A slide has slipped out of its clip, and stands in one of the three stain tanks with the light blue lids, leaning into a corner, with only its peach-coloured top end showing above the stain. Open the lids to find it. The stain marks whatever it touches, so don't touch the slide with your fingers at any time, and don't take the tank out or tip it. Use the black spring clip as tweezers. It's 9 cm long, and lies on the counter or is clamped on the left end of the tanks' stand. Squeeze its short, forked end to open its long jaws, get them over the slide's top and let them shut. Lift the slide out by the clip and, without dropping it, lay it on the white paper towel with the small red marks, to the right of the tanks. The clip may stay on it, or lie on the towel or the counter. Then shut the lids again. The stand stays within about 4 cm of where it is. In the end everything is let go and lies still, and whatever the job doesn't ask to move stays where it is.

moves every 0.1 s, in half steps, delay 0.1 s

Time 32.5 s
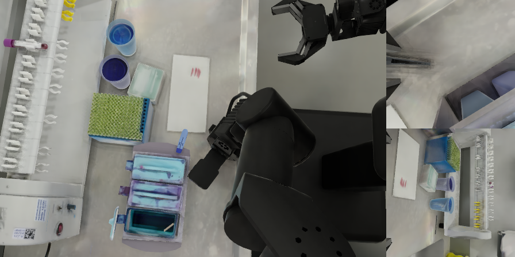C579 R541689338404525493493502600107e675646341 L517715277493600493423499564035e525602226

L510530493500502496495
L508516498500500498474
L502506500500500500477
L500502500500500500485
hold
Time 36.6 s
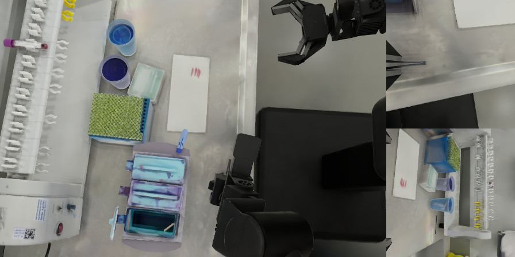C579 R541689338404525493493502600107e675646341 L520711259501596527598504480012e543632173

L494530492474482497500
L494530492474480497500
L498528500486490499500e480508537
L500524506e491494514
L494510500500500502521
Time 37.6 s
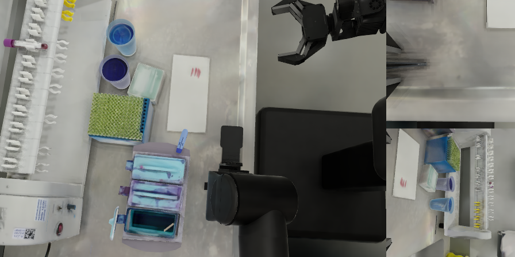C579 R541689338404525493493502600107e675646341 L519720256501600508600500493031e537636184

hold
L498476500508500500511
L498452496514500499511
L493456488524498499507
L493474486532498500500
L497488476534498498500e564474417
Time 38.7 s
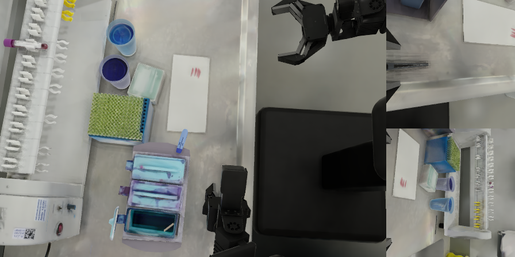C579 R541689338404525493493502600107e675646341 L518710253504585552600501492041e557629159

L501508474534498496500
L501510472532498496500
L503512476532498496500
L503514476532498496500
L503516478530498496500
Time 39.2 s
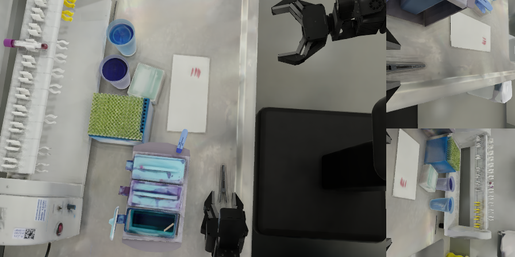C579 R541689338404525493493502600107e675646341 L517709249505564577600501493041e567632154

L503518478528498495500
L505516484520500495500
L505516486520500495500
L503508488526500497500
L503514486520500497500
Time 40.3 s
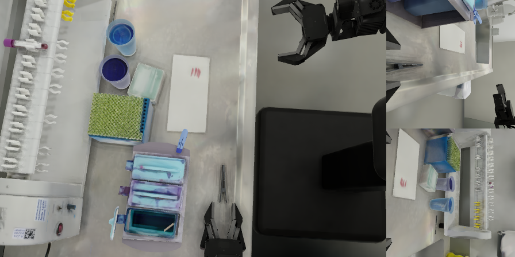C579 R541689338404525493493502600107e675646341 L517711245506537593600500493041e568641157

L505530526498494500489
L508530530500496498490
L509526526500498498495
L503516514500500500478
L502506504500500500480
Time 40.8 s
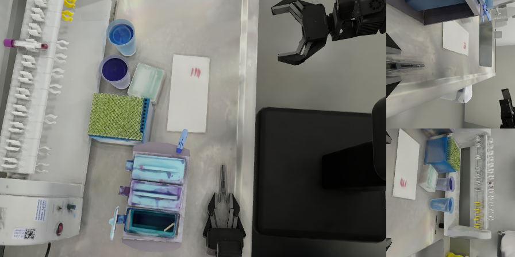C579 R541689338404525493493502600107e675646341 L518717250503538593600500497026e566644159

L500502500500500500487
hold
hold
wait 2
L500476498
L500452498
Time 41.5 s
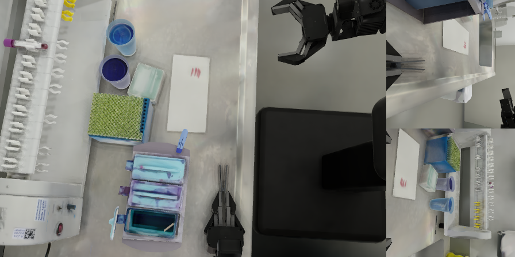C579 R541689338404525493493502600107e675646341 L519717250504538593600499496012e566643159

L496426494490506503500
L494418492478512507500
L490414492473514513500
L491416490471516513500
L491420490469518512500
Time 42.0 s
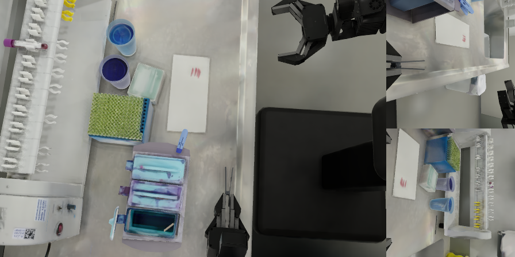C579 R541689338404525493493502600107e675646341 L520702248510553584599500488012e570632153

L491420490469518512500
L490420492469518512500
L490422492469518512500
L488426491471518515500
L488430493471518515500
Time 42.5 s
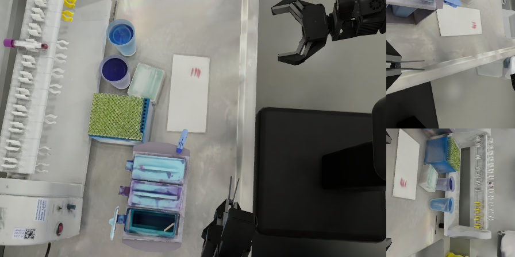C579 R541689338404525493493502600107e675646341 L519686244517576562596501472012e569622152

L484436493471518517500
L480440495471520519500
L476446495473520519500
L472450497473520521500
L470458495473518521500e465464520
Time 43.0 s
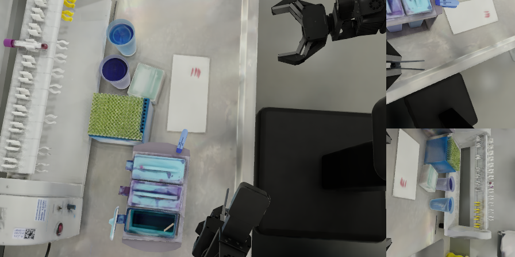C579 R541689338404525493493502600107e675646341 L515673241514592537590504456012e561616155

L470462495475520521500e469464522
L464466492475520523500
L460470494477518523500
L460476494477520523500
L460478494477520523500
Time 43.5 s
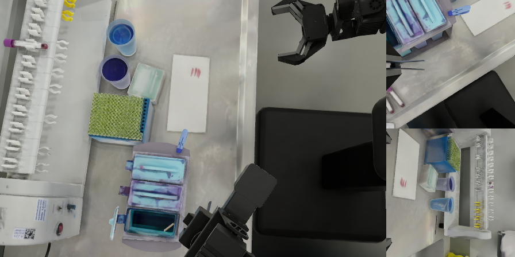C579 R541689338404525493493502600107e675646341 L506666238500599513580508441012e554610160

L460480494477520523500
L458480492477520523500
L476488497487510513500
L480488497489508511500
L474488495485512515500e493474512
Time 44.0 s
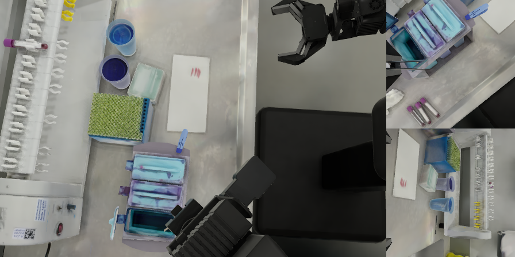C579 R541689338404525493493502600107e675646341 L497662236484599497570509429012e550606164

L474488497485512515500e493472512
L484488497492508510500
L488490497494506508500
L486492497492506508500
L486492497492506508500
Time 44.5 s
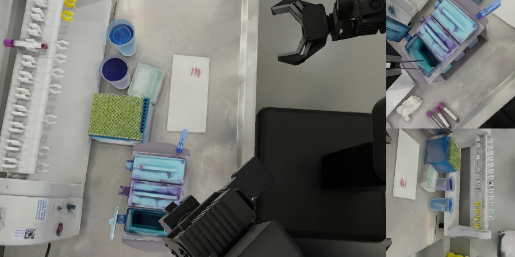C579 R541689338404525493493502600107e675646341 L492660235474596490563509423012e548602166

L486492497492508508500
L486492497492508508500
L488492497494506508500e500478506
L494494500496502504500e500482504
L498494500
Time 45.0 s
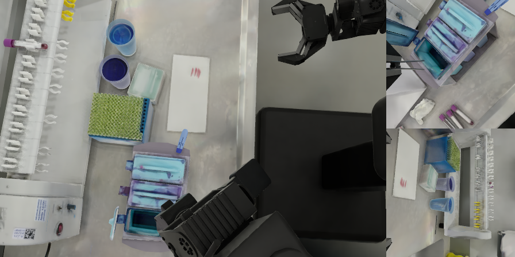C579 R541689338404525493493502600107e675646341 L489659235467593485559508419012e548600167

hold
hold
hold
L498524502
L498550502
L504568500500502498500
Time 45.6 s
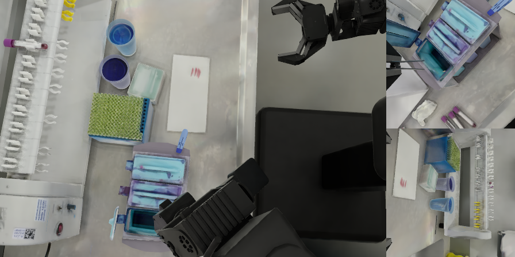C579 R541689338404525493493502600107e675646341 L488661235466593485559508419012e547600168

L504570502
L506568496
L510562493
L510552493
L508542494
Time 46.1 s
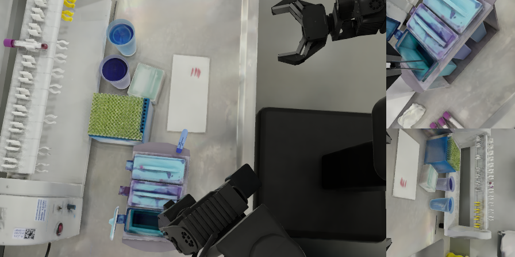C579 R541689338404525493493502600107e675646341 L488676234466593485558508419012e546606168

L506534496
L504528498
L504520500
L502518500
L502516500
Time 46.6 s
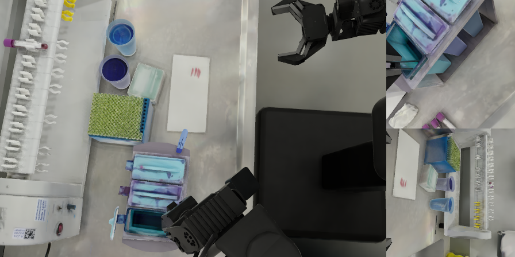C579 R541689338404525493493502600107e675646341 L489683234466593485558508419012e545608168

L502518500
L502518502
L502518500
L500512500
L500506500
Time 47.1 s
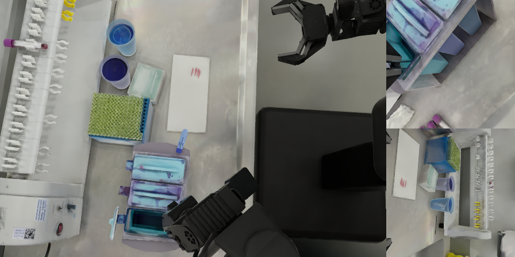C579 R541689338404525493493502600107e675646341 L489686234467593485558508419012e545610169

hold
hold
hold
L502500500500500500517
L502500500500500500517
L502492498500504500528
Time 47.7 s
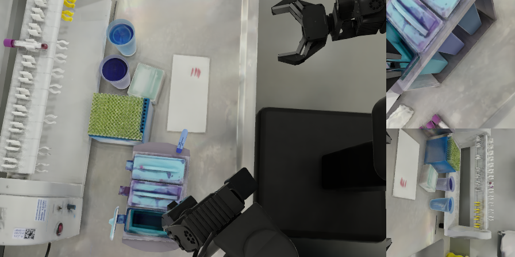C579 R541689338404525493493502600107e675646341 L489687234467593485558508419021e545610168

L502486494500508500519
L501478484500522500512
L501476478498534500500
L497480478498534500500
L497488486498534500500
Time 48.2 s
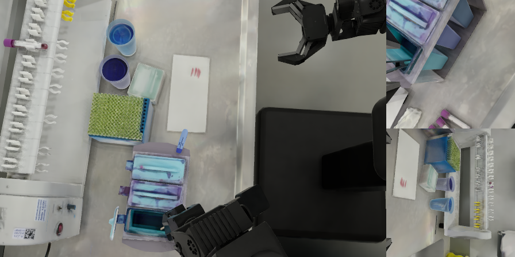C579 R541689338404525493493502600107e675646341 L491684231466593491541506409044e549608164

L497494490498536500500
L496496492498536500500
L496496492498536500500
L496496492496536500500
L496496492496536498500
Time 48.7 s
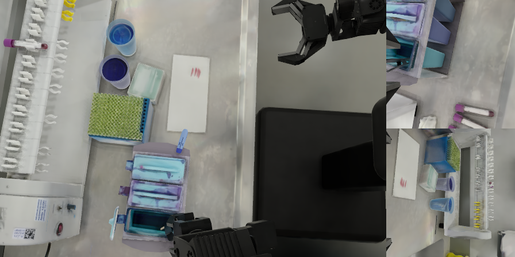C579 R541689338404525493493502600107e675646341 L491683230465594501508504400044e553606162

L496496492498536498500
L494494494498536500500
L496496494496536500500
L496496494496536500500
L496494496498536500500
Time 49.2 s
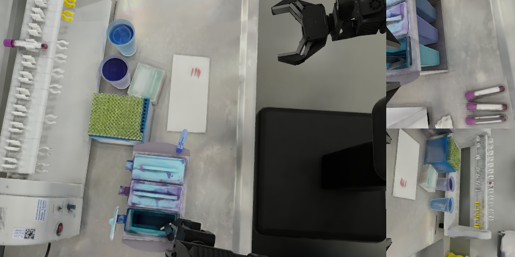C579 R541689338404525493493502600107e675646341 L491683228469595510474502404044e552603163

L496494498498538500484
L498494498498538500484
L498494500498536498489
L498494500496536498500
L496496502496536500500
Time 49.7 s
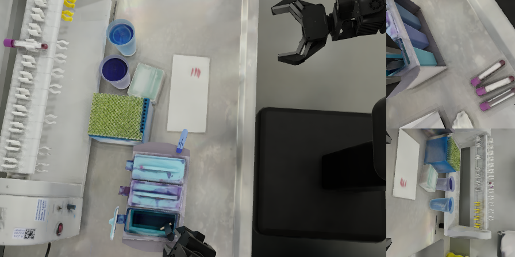C579 R541689338404525493493502600107e675646341 L491683227476595518442501418029e550601165

L498496504498538500500
L502498502498538498500
L504498502498538498500
L502498504498522500500e500488504
L502498504e500488504
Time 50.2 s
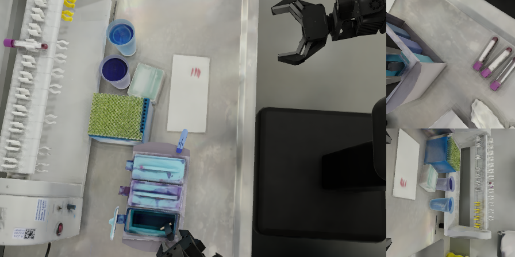C579 R541689338404525493493502600107e675646341 L491683227484596523419501441029e548600167

L498496500
hold
hold
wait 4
L496518504502506500495
L490538507502510500495
